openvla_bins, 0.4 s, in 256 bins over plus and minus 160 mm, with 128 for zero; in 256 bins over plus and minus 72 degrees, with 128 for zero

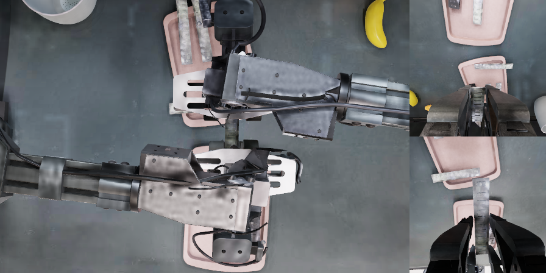R 40 -42 678, 4 4 100, 100 2 -4, 19. L 40 17 676, 2 -22 97, -100 -1 2, 17. Camera 854, -3 -5 -100

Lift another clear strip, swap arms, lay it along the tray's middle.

128 128 128 128 128 128 170 129 129 128 128 129 128 43
